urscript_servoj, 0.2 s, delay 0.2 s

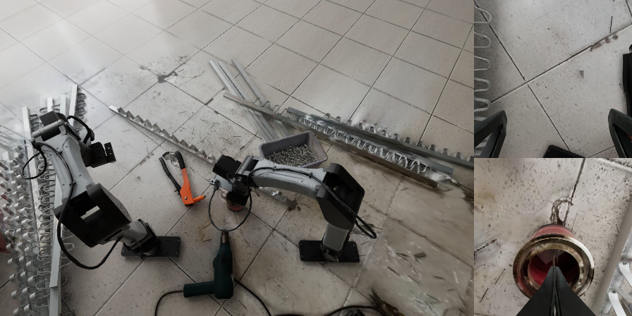R joints 62 104 75 -52 -1 -8, 168 13 70, 5 14 -99, 94 -34 0, 1. L joints 39 81 78 -74 3 13, 225 480 192, 21 10 -97, 43 -90 0, 97. Camera -154 0 911, 50 2 -87, 3 -100 0
servoj([1.0766, 1.8147, 1.3109, -0.9161, -0.0196, -0.1462]) # right
rq_move(253) # right
servoj([0.6772, 1.4121, 1.3697, -1.2951, 0.0560, 0.2287]) # left
rq_move(2) # left

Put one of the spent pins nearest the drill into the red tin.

servoj([1.0818, 1.8229, 1.2730, -0.8684, -0.0174, -0.1408]) # right
rq_move(255) # right
rq_move(0) # left
